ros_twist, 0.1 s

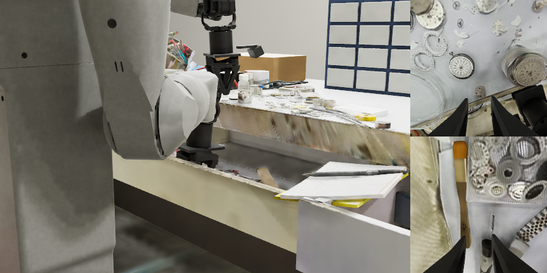R 408 85 -166, -8 5 -100, 99 -8 -8, 30. L 565 150 29, 5 -3 -100, -48 -88 0, 26. Camera -344 -727 186, 68 70 -21, 72 -69 0

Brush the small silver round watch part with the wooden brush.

right_twist: {linear: {x: -0.002, y: 0.002, z: 0.009}, angular: {x: 0.00, y: 0.00, z: 0.00}}
right_gripper: {position: 0.029}
left_twist: {linear: {x: 0.000, y: 0.000, z: 0.000}, angular: {x: 0.00, y: 0.00, z: 0.00}}
left_gripper: {position: 0.026}
